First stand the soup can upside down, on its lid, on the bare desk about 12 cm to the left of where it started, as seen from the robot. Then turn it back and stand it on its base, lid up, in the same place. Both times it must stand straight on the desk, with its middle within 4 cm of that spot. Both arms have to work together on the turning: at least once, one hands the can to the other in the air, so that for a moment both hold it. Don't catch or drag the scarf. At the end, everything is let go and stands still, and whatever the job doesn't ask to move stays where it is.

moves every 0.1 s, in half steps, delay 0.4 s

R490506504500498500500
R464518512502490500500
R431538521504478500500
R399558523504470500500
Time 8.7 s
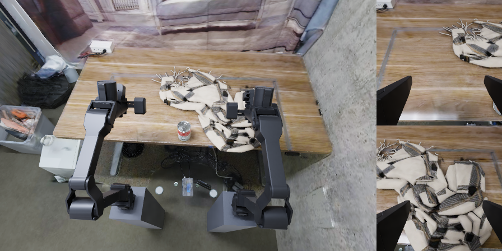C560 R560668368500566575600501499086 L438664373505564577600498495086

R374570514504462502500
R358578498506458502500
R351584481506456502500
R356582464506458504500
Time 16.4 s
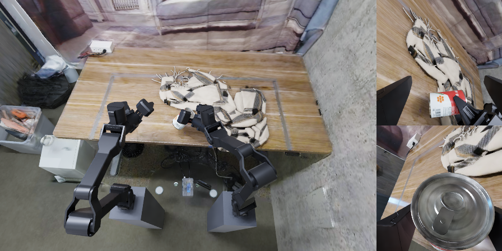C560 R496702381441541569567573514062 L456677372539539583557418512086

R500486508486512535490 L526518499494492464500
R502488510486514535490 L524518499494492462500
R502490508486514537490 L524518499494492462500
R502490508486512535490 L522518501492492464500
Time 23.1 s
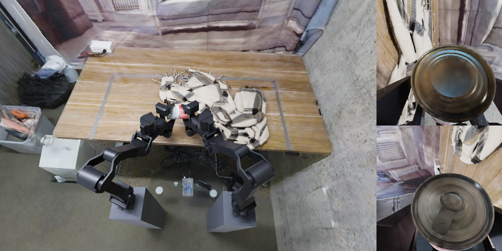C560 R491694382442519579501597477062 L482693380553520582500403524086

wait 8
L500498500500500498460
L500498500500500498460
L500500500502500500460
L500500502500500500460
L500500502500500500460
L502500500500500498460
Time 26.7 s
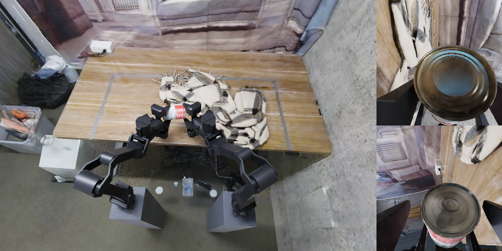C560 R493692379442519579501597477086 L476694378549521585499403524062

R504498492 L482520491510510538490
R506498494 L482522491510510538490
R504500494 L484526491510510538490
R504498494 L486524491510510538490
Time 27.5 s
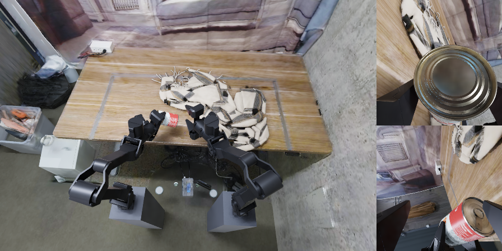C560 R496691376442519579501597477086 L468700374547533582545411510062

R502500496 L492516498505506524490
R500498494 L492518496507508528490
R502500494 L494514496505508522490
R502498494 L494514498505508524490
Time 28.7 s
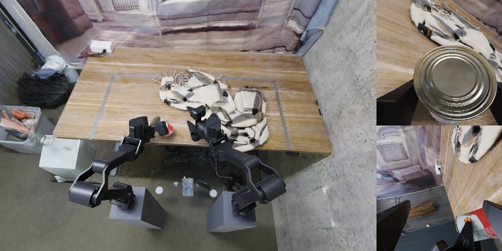C560 R497691374442519579501597477086 L464710371540547579586451486062

L498508500503508524490
L500506500505510528490
L500506500505508524490
L498506500505508524490
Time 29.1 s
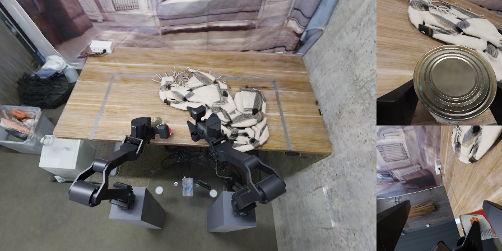C560 R497691374442519579501597477086 L464712371536551578592467480062

L498506500507510532490
L498506500507510532490
L496508500505508524490
L498510500503504512490
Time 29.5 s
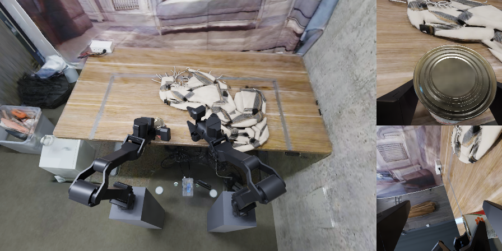C560 R497691373442519579501597477086 L464713371532554578595481474062

L500510500
L500508500
L500508498
L498508498
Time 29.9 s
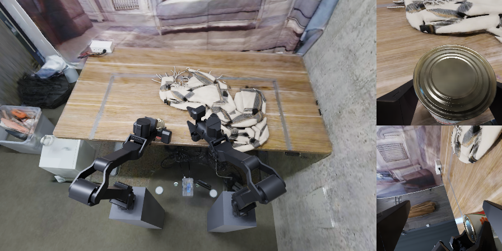C560 R497691373442519579501597477086 L464714371528556578594500467062

L500508500
L498504500
L500504500
hold
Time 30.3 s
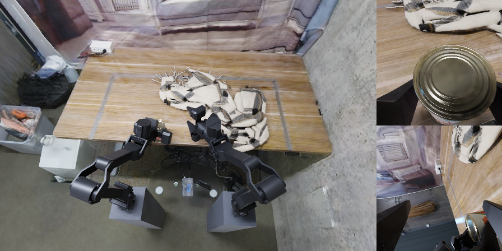C560 R497691373442519579501597477086 L464716371528556578594500467062

hold
hold
hold
L498504500
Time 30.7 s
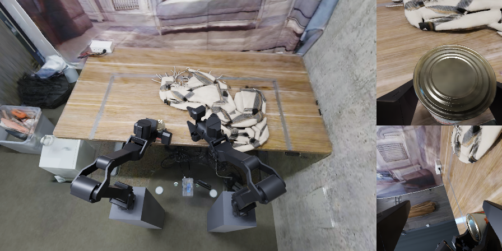C560 R497691373442519579501597477086 L464716371527556578594500467062

L500506500
L500506500
L500508498
L500512498
L500500500
L500500500500500500490
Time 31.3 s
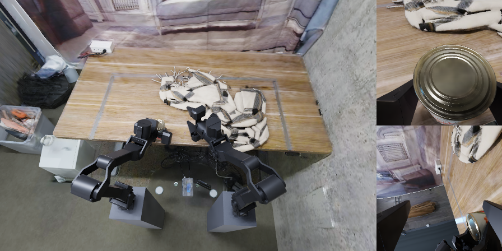C560 R497691373442519579501597477086 L464716371528555579594500467062

hold
L500506498
L500504498
L500504498
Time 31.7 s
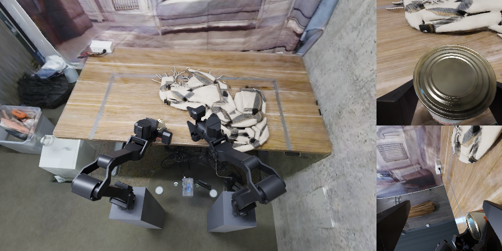C560 R497691373442519579501597477086 L464716371528555579594500467062

L500504498498500500525
L500504498498500500525
L500502500500500500523
hold
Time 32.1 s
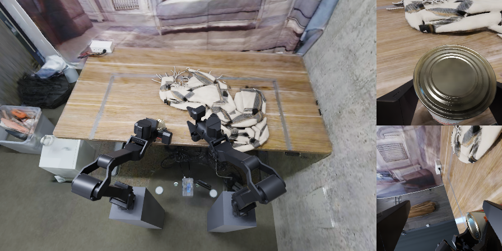C560 R497691373442519579501597477086 L464716371528555579594500467062

hold
hold
hold
hold
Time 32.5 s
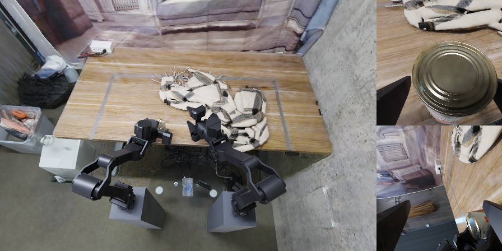C560 R497691373442519579501597477086 L464717371528555579594500467086

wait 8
L498502498500500500460
L500500500500500500460
L500502498500500502460
L500500500500500500460
L500500500500500500460
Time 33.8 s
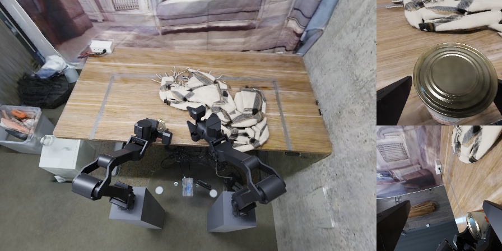C560 R497691374442519579501597477086 L464717371528555579594500467070

L500500498500500500460
L500488500
L502476504
L504474506498498490490
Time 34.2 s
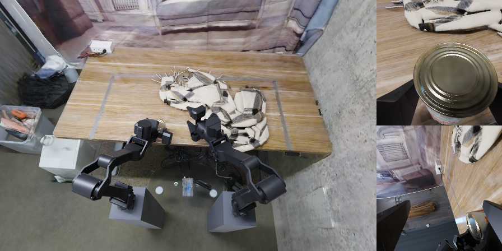C560 R497691374442519579501597477086 L464717371528555579594500467062

L508474508497496480490
L508478508493492470490
L508476510492490464490
L510476510492490462490
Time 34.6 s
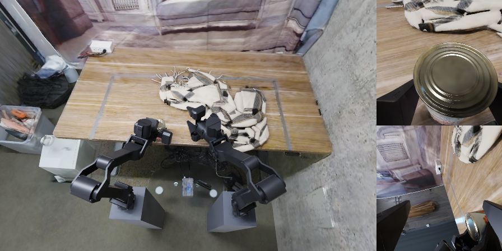C560 R497691374442519579501597477086 L464714371528556578595499467062

L513474511492490462490
L515472513490490462490
L515474513490490462490
L517472515490490460490
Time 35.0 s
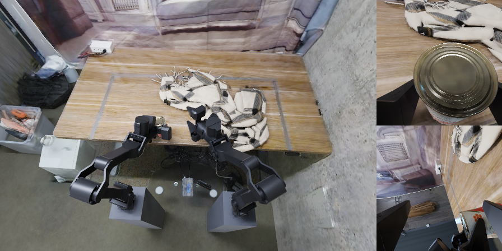C560 R497691373442519579501597477086 L465711373534553577594476475062

L517474517490490462490
L517472517490490462490
L517472517492492462490
L517474517490492462490
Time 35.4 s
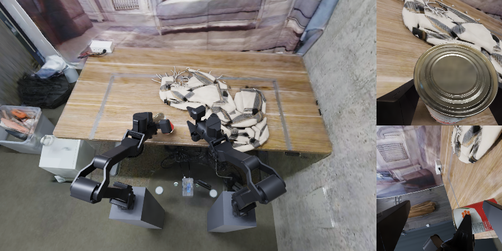C560 R497691373442519579501597477086 L468707376542549577586451485062

L517474517490490462490
L517476517490490462490
L515478517490490462490
L515476515490490462490
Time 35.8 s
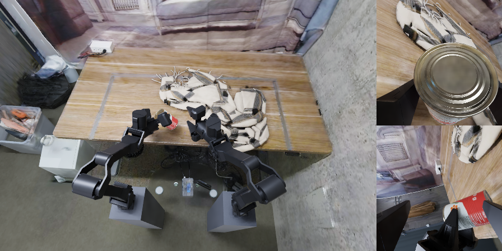C560 R497691373442519579501597477086 L471702379548543577571430495062

L513480513490490462490
L513482513490490462490
L511484512490490462490
L508484510488490462490
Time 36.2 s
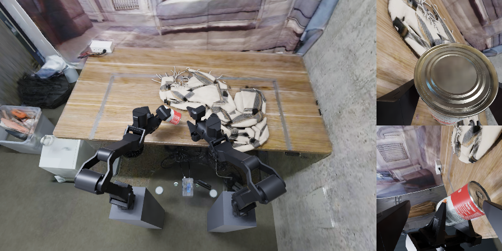C560 R497691373442519579501597477086 L473699382552536578551414506062

L510484510488490462490
L508488510488490464490
L506488508490488464490
L506490506493492474490
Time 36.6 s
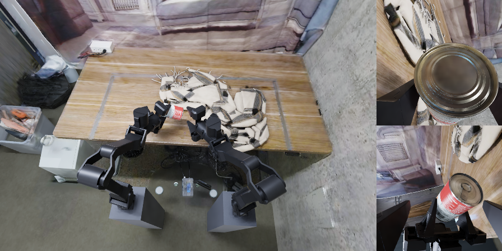C560 R497691373442519579501597477086 L475697385554528579526405516062

L504490506495496484490
L502494504500498492490
L502494502
L500494500
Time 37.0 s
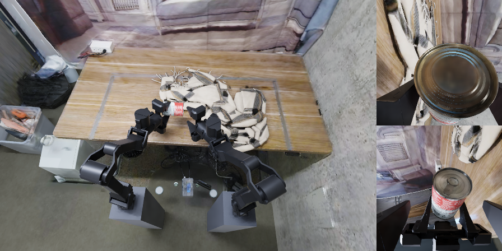C560 R497691373442519579501597477086 L477696386553522582502403525062

L500496500
L500496500
L500494502
L502496500
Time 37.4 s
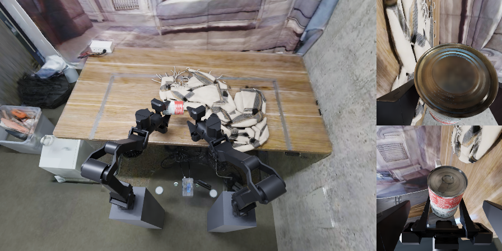C560 R497691373442519579501597477086 L477696386553521582499403525062

hold
hold
hold
hold
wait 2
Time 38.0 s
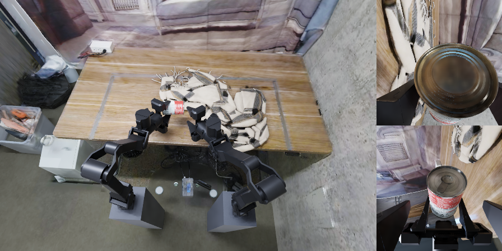C560 R497691373442519579501597477086 L477695386553521582499403525062

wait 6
R496502506 L504498496
R490504510 L510496490
R490500508 L510498490
R490502508 L508496492
R492504508 L508498492
R494502506 L506498494
R494502506 L506500494
R492504506 L508498492500498500490
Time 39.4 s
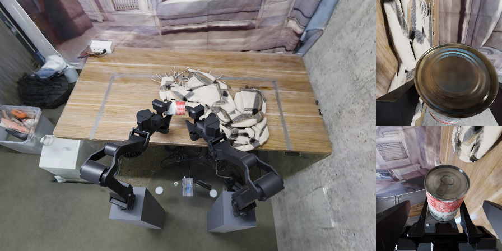C560 R495691375441519579501597477086 L479694385553521582500403525062

R494502506 L504500494
R496502506 L504500494498498500490
R494500506 L504498494500496500490
R496502504 L506498494
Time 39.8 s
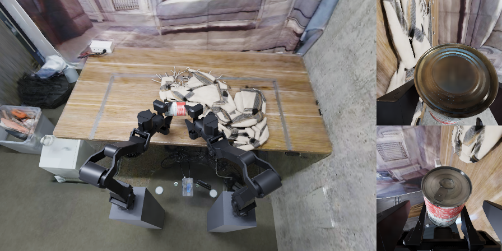C560 R495692376441519579501597477086 L480694383553521582500403525062

R496502504 L502500496
R494500504 L504498496
R494500506 L504498494
R496504506 L506500494
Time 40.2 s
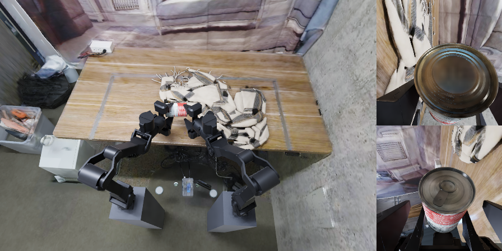C560 R493692378441519579501597477086 L481694382551521584499403525062

R496502506 L504498494500502500490
R496502506 L506498494
R494500506 L504500494
R494502506 L506500494498502500490
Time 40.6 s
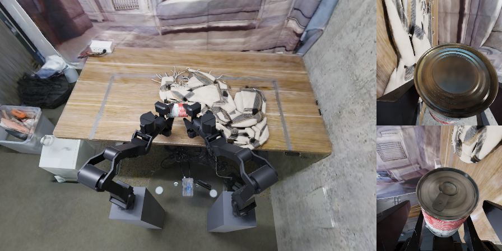C560 R493693379441519579501597477086 L482693381551521583499403524062

R494502504 L506498494
R496500506 L504500494
R498502502 L502498498
R498502500
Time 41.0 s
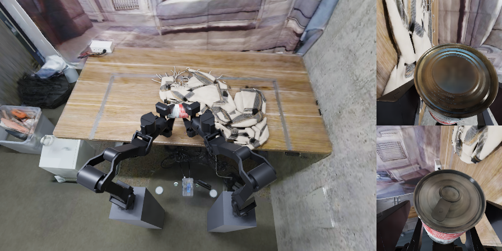C560 R492693380441519579501597477086 L483693380552521583500403525062

hold
hold
hold
hold
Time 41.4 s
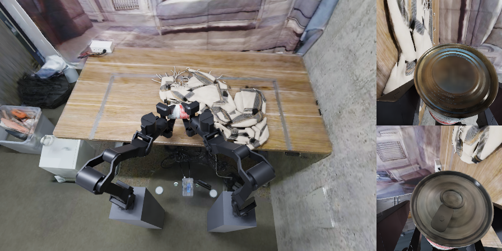C560 R491693381441519579501597478086 L483693379553521582500403525062

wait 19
R500500500500500502460
R500498500500500502460
R500500500500500500460
R502502500500500500460
R500502498500500500460
R502502500500500500460
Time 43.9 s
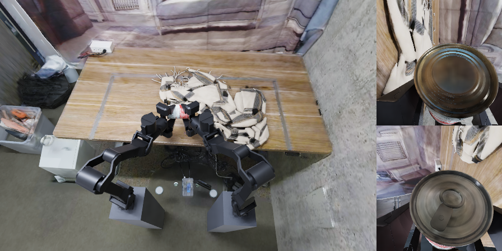C560 R491693381441518579500597477062 L483693379553521582500403525062

hold
hold
hold
hold
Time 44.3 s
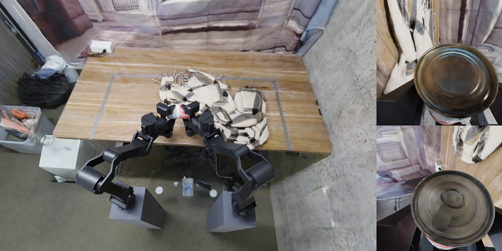C560 R491693381441518579500597477062 L483693379553521582500403525062

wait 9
L500498500500502500525
L502498498500502500525
L500498500502500500523
R498496500 L500506498
R498494500 L500508498
R498494500
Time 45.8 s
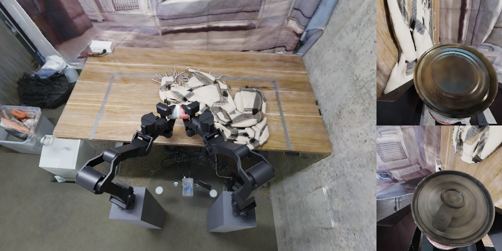C560 R491694381441519579501597477062 L483692379553520582499403525083

hold
hold
L490500496498498500500
L482498493
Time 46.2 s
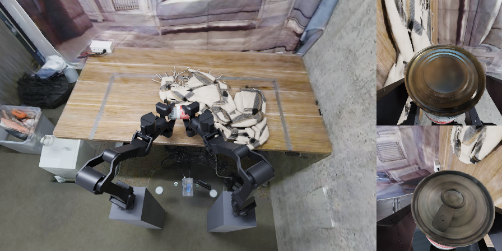C560 R491694381441519579501597477062 L483692379553520583499403524086

L473498489500496500500
L473500487500494500500
L473498487500494500500
L471498489500494500500
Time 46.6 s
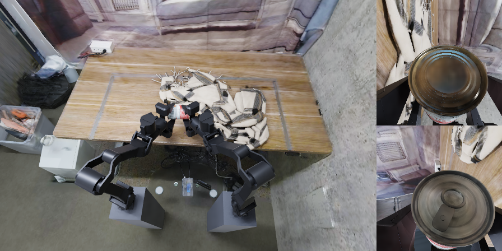C560 R491694381441519579501597477062 L481692379552521583499403525086

L469498489
L473498487500494500500
L475496487
L473496489500494500500
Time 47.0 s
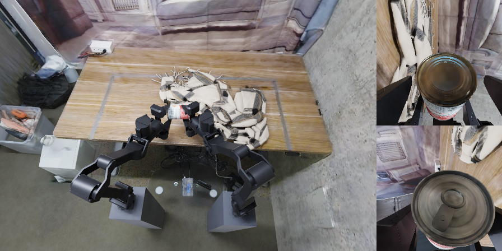C560 R491694381441519579501597477062 L476692376549521585498403525086

R496508502 L472496491500494500500
R496520506 L474494491500494500500
R490526504 L474488493500492500500
R486526501500498498490 L474486493500492500500
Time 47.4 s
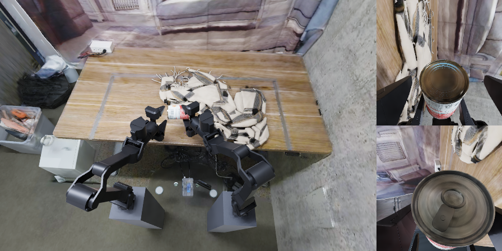C560 R491694381441519579501597477062 L470691374546520587497403525086

R482524499503492488490 L476484495
R480522497507488480490 L476482497500494500500
R478518495513484471490 L480478499502494500500
R476516493517482467490 L482476499502494500500
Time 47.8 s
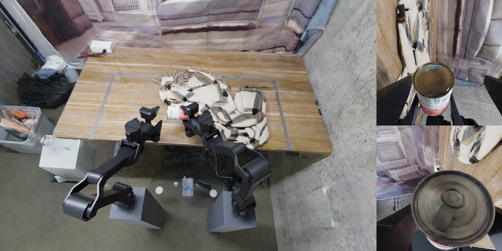C560 R489698382441519578501597477062 L465689372542521589496403524086

R474514493519482467490 L478478499500494500500
R474514493517482467490 L480478499500494500500
R474514493517482467490 L480478499503498512500
R476514493518482465490 L482478501503502522500
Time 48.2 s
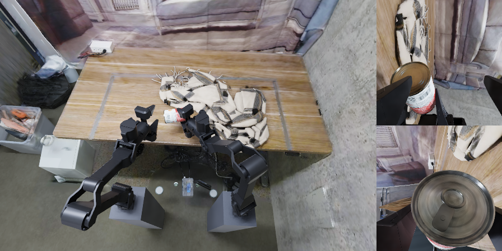C560 R485701381437524574520597486062 L461685372538520590495403524086

R476516491518482465490 L480476501503506532500
R476516491519480467490 L480478499504508536500
R474512491519480467490 L480478499506508538500
R474512491521482467490 L480476499506508538500
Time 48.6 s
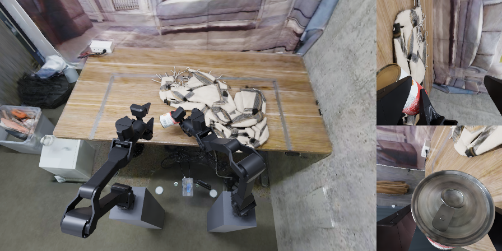C560 R480704379433530568543590502062 L457681372534522591501403523086

R476516491521482467490 L480478499504508538500
R476514491521482467490 L482480499504508538500
R478512493521482467490 L480478501504508536500
R476514491521482467490 L480478501502508536500
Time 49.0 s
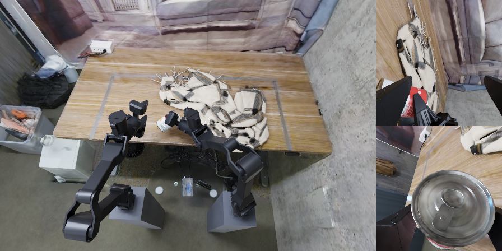C560 R475707377431537562560577520062 L453676372534528590527406520086

R478516491521482469490 L480478499502508538500
R478514491519484471490 L482480499502508536500
R486510495511490481490 L488486501501504522500
R490510496513490479490 L488490501499504524500
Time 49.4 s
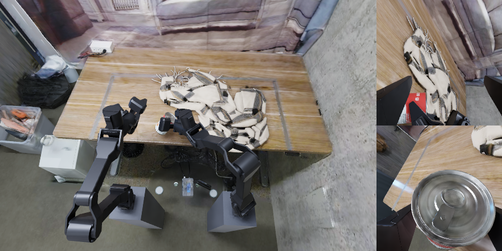C560 R471710375432544559571558539062 L449671372531535588551415516086

R488512497517488475490 L488486501499506530500
R490508498513490479490 L490488500501506524500
R490508496513490479490 L492490500501506524500
R490510496517488477490 L490492500499508528500
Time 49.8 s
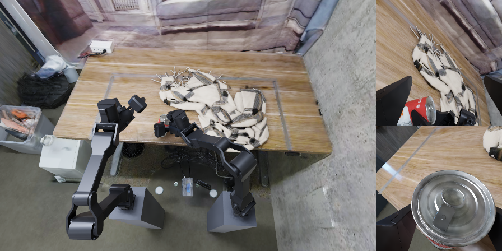C560 R468712374434548557575542551062 L447668372528541587567427513086

R492510496513490481490 L492490500501506522500
R494508496513490479490 L492494500499506524500
R494508498517488475490 L492492500499508528500
R494508498513490481490 L492492500501506524500
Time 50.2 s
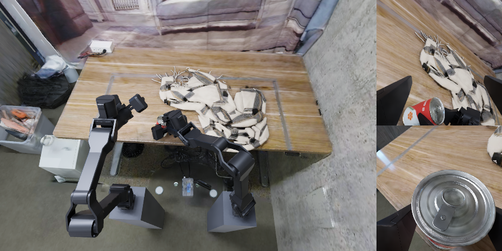C560 R466713374437552557575523562062 L445666372524546585581442509086

R496508498510494490490 L494494500499508524500
R496508498508496492490 L494496500497510530500
R496508498506496492490 L494496498499508524500
R496508498 L494494500501506522500
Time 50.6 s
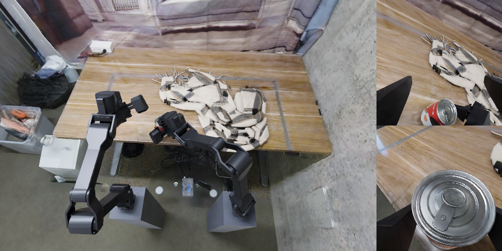C560 R464715373440555558572505570062 L444664372520550584590456505086

R498506500 L494494500499508530500
R498504500 L498496500499508524500
R498506498 L496496500499508524500
R498508498 L494496500499510530500
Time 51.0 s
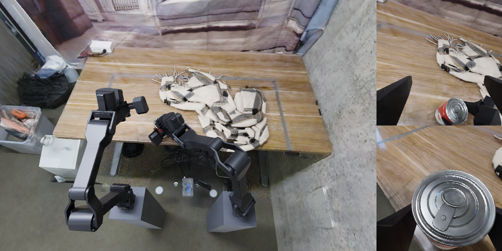C560 R464716373441556558570500571062 L443663371516554583596471500086

R498510500 L496494500499510528500
R498510500 L494494500499506520500
R500508500 L494494500498500508500
R500506500500498500490 L496494500
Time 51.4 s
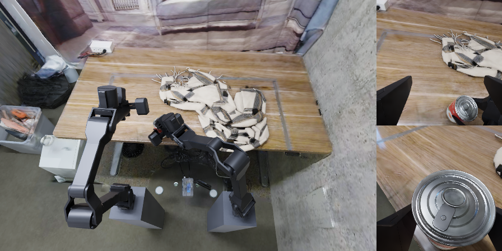C560 R463716373441556558570500571062 L442662371511557581599491493086

R498508498 L494496500
R500512498 L494492500
R500510498 L494494500502498500500
R500508500 L496494500
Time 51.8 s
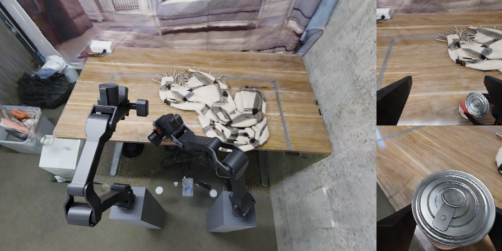C560 R463718373441556558570500571062 L442661371508559581600500491086

R500506500 L496498500
R502504500
hold
hold
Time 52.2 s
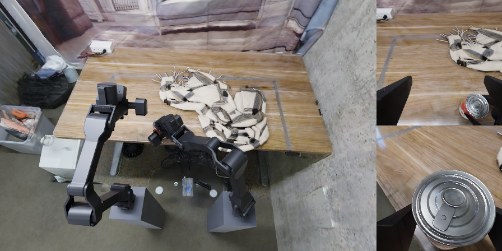C560 R462719372440556558570501572062 L441660371507558581600499492086

hold
R500506498
R500510498
R500510500
